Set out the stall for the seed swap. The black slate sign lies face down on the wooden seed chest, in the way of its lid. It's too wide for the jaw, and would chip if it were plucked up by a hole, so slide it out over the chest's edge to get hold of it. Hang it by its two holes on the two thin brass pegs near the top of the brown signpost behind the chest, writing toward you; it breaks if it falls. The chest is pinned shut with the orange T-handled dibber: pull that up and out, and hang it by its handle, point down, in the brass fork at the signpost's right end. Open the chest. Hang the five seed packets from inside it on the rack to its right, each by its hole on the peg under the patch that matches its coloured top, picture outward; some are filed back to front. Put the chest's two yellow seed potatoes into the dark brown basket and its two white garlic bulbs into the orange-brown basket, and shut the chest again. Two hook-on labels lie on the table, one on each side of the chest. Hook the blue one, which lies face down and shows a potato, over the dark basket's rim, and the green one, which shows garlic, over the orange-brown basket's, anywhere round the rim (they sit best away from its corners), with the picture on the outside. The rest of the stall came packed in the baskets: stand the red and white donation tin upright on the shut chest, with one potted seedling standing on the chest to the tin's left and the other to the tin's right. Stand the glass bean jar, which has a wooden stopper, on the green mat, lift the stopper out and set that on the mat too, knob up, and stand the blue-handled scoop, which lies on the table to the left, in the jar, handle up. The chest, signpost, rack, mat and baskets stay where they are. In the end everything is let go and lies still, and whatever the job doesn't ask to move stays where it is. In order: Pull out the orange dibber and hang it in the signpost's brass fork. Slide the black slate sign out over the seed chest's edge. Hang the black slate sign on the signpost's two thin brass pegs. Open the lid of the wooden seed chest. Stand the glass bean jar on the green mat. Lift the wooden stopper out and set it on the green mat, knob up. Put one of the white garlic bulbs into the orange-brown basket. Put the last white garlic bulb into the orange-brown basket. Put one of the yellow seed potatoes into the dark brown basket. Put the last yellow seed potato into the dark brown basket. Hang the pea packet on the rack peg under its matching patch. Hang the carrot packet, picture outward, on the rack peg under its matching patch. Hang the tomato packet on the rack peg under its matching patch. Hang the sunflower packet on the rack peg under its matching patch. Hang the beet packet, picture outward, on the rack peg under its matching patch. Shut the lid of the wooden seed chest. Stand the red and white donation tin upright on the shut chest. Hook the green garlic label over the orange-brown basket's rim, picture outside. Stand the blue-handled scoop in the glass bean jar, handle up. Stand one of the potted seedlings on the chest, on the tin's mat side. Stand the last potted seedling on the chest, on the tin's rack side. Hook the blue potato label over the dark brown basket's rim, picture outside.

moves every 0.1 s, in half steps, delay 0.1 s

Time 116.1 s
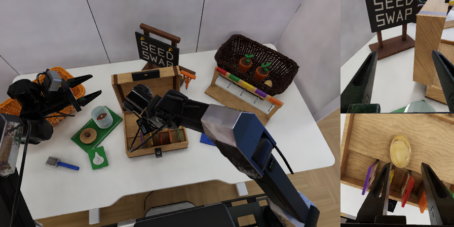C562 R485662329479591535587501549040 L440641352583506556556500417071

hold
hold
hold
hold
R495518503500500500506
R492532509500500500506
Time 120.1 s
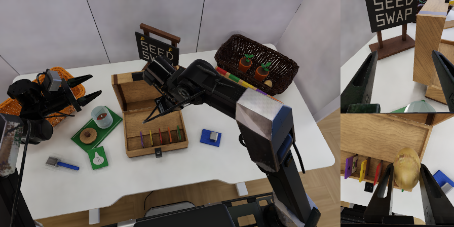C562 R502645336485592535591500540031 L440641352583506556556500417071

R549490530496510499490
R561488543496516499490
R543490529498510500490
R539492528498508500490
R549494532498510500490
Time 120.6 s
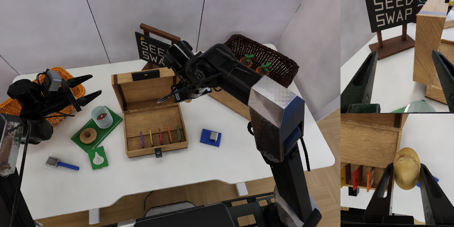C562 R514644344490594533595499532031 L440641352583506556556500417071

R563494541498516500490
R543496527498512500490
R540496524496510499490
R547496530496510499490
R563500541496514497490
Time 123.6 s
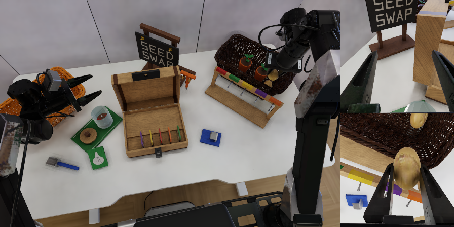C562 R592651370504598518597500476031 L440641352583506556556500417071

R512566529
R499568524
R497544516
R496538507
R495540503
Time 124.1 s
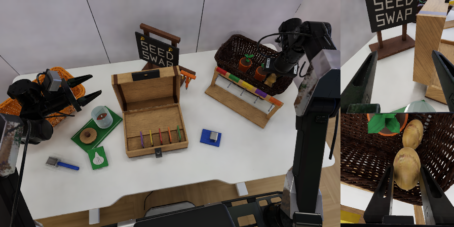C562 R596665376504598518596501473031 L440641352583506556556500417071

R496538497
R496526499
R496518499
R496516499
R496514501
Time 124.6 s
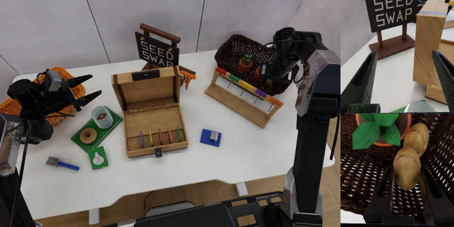C562 R596673376504599516596500473031 L440641352583506556556500417071

R496512501
R496512501
R498514502
R498508502
R498504502
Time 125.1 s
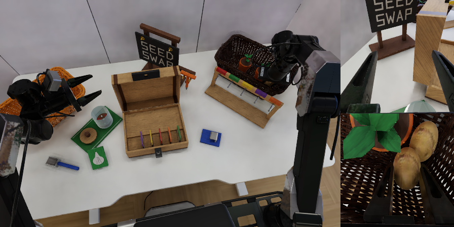C562 R596676376504599517596501473031 L440641352583506556556500417071

hold
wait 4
R498500500500498500514
R498500500500498500510
R498500500500500500508
hold
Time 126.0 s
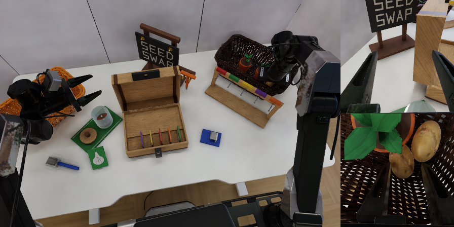C562 R596676376504599517596501473040 L440641352583506556556500417071

hold
hold
hold
hold
R497462493
R495426487
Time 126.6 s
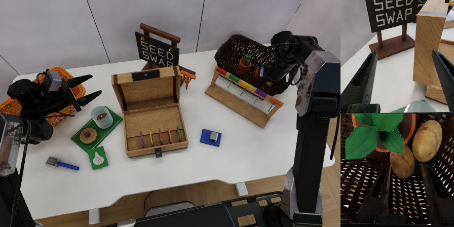C562 R596676376504599516596501474040 L440641352583506556556500417071

R494394480
R495384476
R487390465504498499500
R476398456
R455426460503494496500
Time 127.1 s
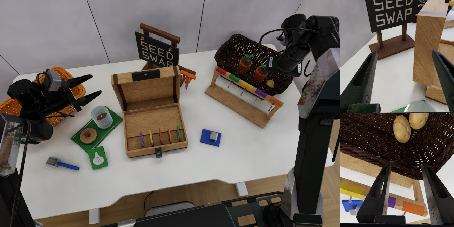C562 R593654369503599515597501474040 L440641352583506556556500417071

R443448470505492497500
R435466468502492498500
R435474468502492498500
R433478468503492496500
R433478468503490496500
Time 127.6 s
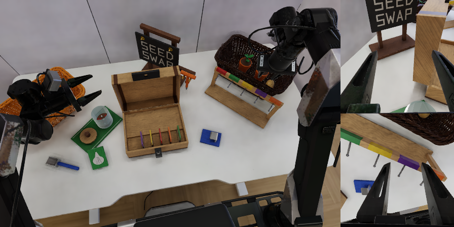C562 R579643361504598518598500480040 L440641352583506556556500417071

R457488479502492498500
R459492481502494498500
R450492476502496498500
R433488468505490497500
R455488479502492498500
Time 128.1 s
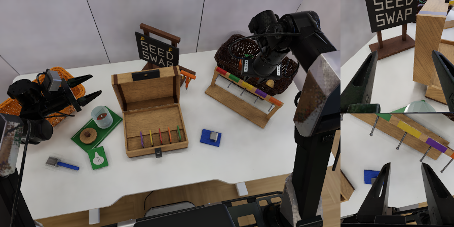C562 R565641355504598520599499486040 L440641352583506556556500417071

R458492477502494498500
R450492474504494499500
R432494464502488498500
R456492477502492498500
R462496474502494498500
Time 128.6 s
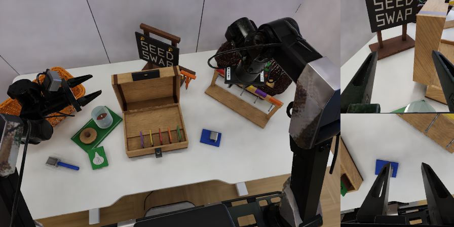C562 R552639349503597522600499493040 L440641352583506556556500417071

R456498465504494499500
R440496455504490499500
R441496447504488499500
R448500445506488499500
R453502441506488499500
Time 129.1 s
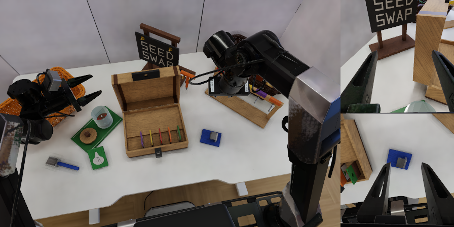C562 R540639339502597525600498499040 L440641352583506556556500417071

R471500461504492501500
R471502461502492500500
R464506454504494501500
R453508441504488501500
R471504461504492499500
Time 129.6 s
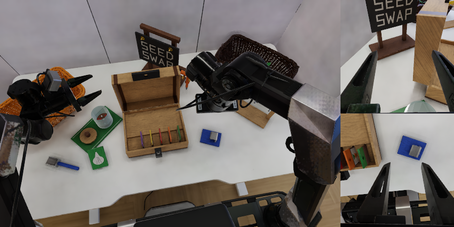C562 R530641328499596528600499506040 L440641352583506556556500417071

R473506464504492499500
R464512456504492501500
R455516442504488501500
R473510462504492501500
R473522472504494501500
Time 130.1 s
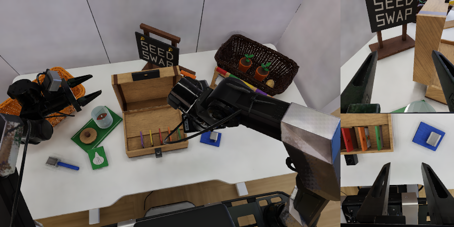C562 R521644317497595531599499514040 L440641352583506556556500417071

R466536477504496501500
R459544469502492500500
R475530481502494498500
R486530497
R488530510
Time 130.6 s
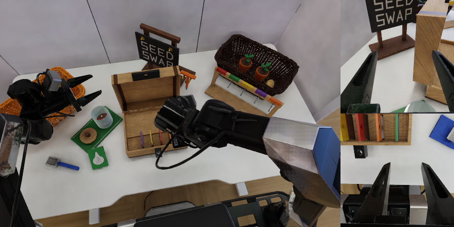C562 R513650311493594533598500519040 L440641352583506556556500417071

R489534512
R492530511
R494522511
R496518509
R498516510
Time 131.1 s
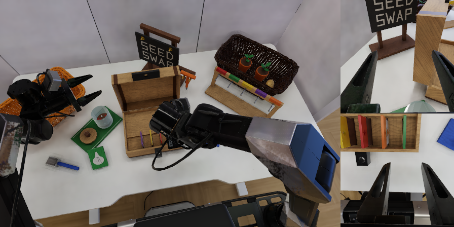C562 R510656313493594534598500519040 L440641352583506556556500417071

R498516508
R496516507
R496516507
R499510506
R503504505
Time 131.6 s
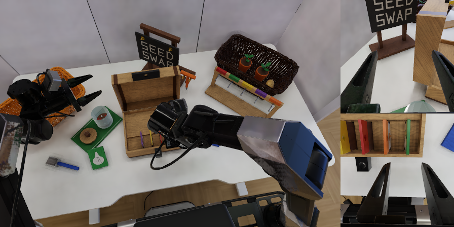C562 R509659314493594534598500518040 L440641352583506556556500417071

R503500505
R504500503
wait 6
R500518508500500500482
R499532514498500500482
R501538515498502500490
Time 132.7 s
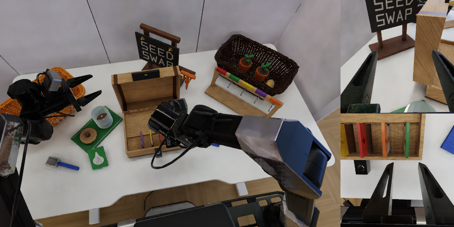C562 R509661316493594534598500518028 L440641352583506556556500417071

R500534512
R498526508
R499520506
R499518506
R499516506
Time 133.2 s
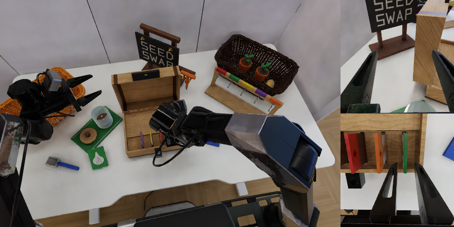C562 R509667318494594534598500517023 L440641352583506556556500417071

R499516504
R497516504
R498512502
R498508502
R498504500
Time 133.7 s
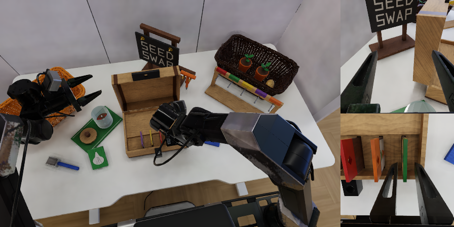C562 R509670320495594534598499517023 L440641352583506556556500417071

hold
R496502497
R496502497
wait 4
R500500500500500500477
R500500500500500500477
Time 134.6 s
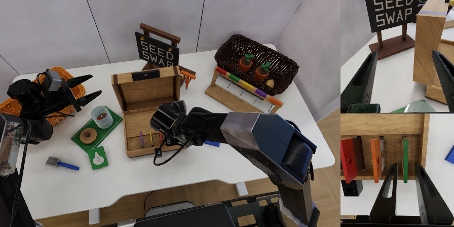C562 R509671320494594534598500517016 L440641352583506556556500417071

R500500500500500500491
hold
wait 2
R502462500
R502426500
R517408516500490500498
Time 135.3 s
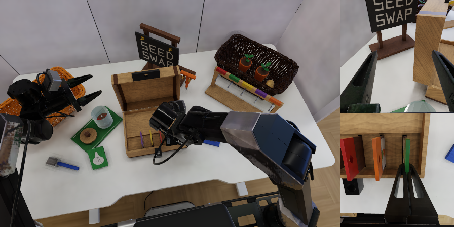C562 R509668319495594533598499518004 L440641352583506556556500417071

R534408531502482502497
R549440549503482505497
R554468554503480505497
R557484550502478502497
R559496551502478500497
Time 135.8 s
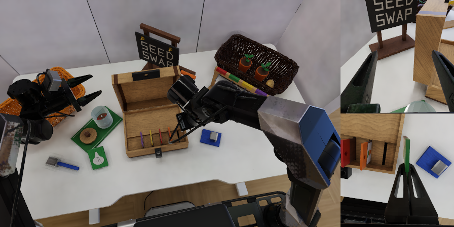C562 R518654328489594531593499537004 L440641352583506556556500417071

R559504551502478502497
R559508551502480502497
R559512551502480500497
R557514550502480500497
R557518550500480502497
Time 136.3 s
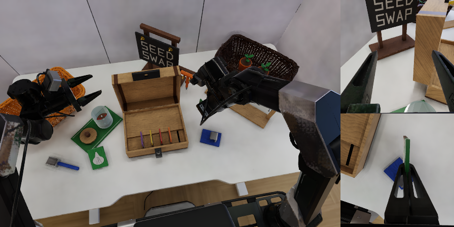C562 R532656340481594529582499557004 L440641352583506556556500417071

R536512532500490502497
R538514532500490500497
R541514539502478500497
R553518550502480500497
R538512536500490500497
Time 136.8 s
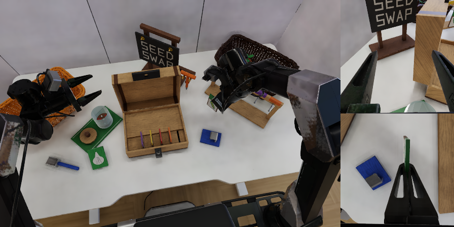C562 R542660348477594525570499571004 L440641352583506556556500417071

R529506530500494500497
R523502529502494502497
R525502530502496502497
R523502525500496500497
R516500522
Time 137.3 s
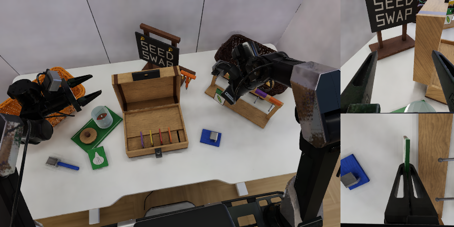C562 R549663355475594523565499576004 L440641352583506556556500417071

R511500517500498500498
R511500515500496500497
R512498513
R511498515502498500497
R509498514
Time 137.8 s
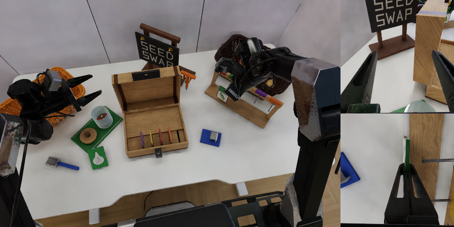C562 R552663358475594522563499578004 L440641352583506556556500417071

R506498509
R503498505
hold
hold
hold
hold
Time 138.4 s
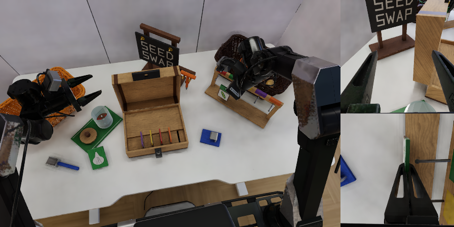C562 R553663360474594523563498578004 L440641352583506556556500417071

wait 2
R502500500
R505500503
R505500505
R505500505
R503502505
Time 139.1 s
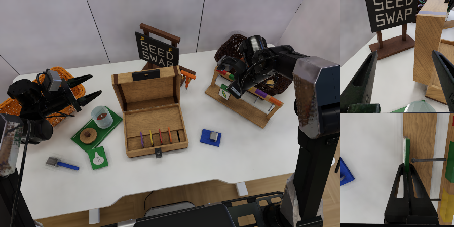C562 R554663361474594523563498578004 L440641352583506556556500417071

R503502505
R503500505
R503500505
R505500505
R505500507
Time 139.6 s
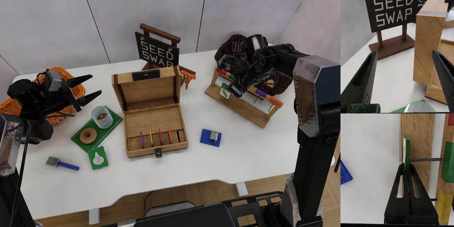C562 R555663361474594523563498578004 L440641352583506556556500417071

R503500505
hold
hold
hold
R503502507
R506502511
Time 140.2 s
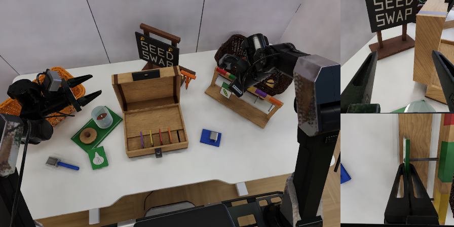C562 R555663362474594523563498578004 L440641352583506556556500417071

R509502514
R510502512
R508502512
R505502507
hold
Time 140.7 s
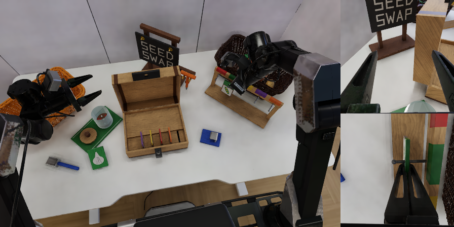C562 R557663365474594523563498578004 L440641352583506556556500417071

hold
hold
R500500500500498500514
R500500500500498500511
R500500500500500500508
hold
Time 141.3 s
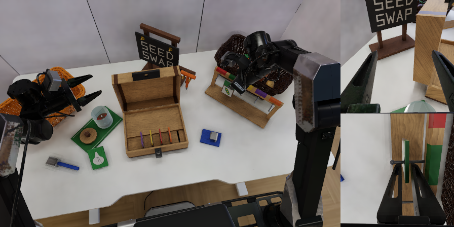C562 R557663365474594523562498578014 L440641352583506556556500417071

hold
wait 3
R507470485500500502500
R514440470500498502500
R510436451503494507500
R499446443508490510500
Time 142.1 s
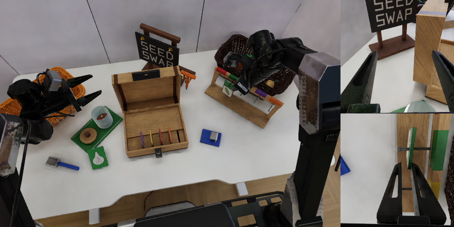C562 R558659361472594521561500579014 L440641352583506556556500417071

R497466432502490509500
R496472430502490509500
R496472430504488509500
R496470430504488509500
R483476433503486513500
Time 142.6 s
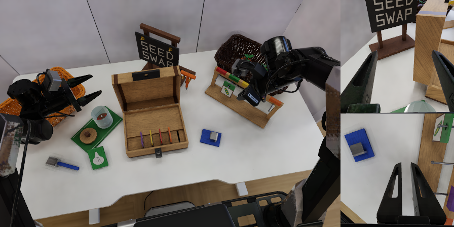C562 R557650345463591520553503585014 L440641352583506556556500417071

R471484433505482517500
R473492443503484513500
R461500451505480515500
R446508456506474520500
R462510468503482513500
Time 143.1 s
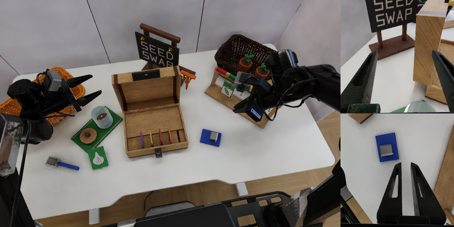C562 R550647332447583516539507592014 L440641352583506556556500417071

R458514475503482513500
R443516478506476520500
R457516479502482513500
R456522485502484513500
R441526488505478517500
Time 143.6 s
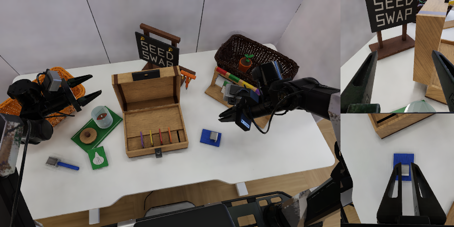C562 R539650326434575510522507597014 L440641352583506556556500417071

R454526487502482513500
R454528487502482513500
R441530490505478517500
R451528490502482513500
R453530488502482513500
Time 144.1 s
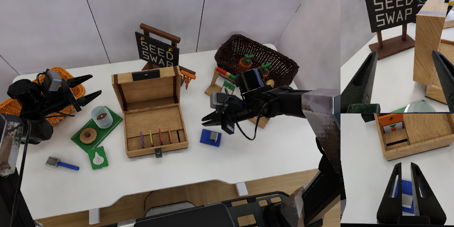C562 R525655324424564500505505600014 L440641352583506556556500417071

R451526490503480515500
R453526490503482513500
R473520492501490506500
R477514493501490506500
R475512495501490506500
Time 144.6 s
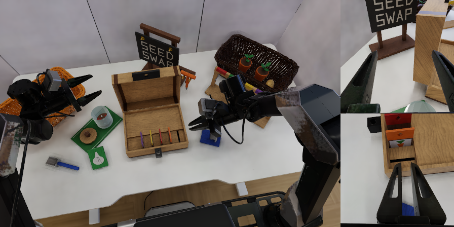C562 R516660323418557492492503600014 L440641352583506556556500417071

R475514495501490506500
R478510496503492507500
R482508498503494505500
R484508497501494504500
R484508497501494504500
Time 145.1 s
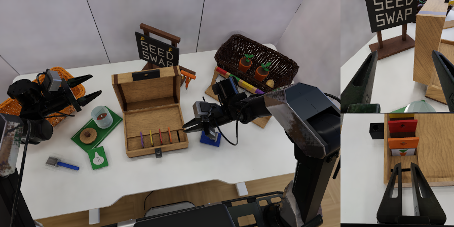C562 R511663322416553487486502599014 L440641352583506556556500417071

R484506499501494504500
R484504499501494504500
R490502500
R496500499
hold
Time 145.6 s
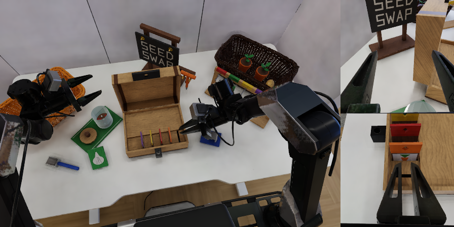C562 R509664321415551484482502598014 L440641352583506556556500417071

hold
R498498502502500500540
R498498502502500500540
R498500500502500500534
R500500500502500500514
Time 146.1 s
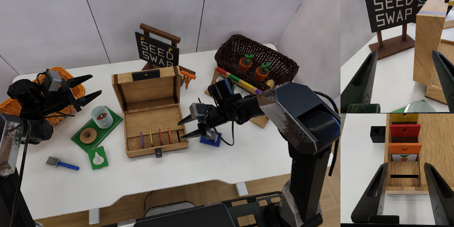C562 R509664321415550484482501598052 L440641352583506556556500417071

R500500500500500500505
hold
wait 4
R484508497
R471514494
R467520489502498498500
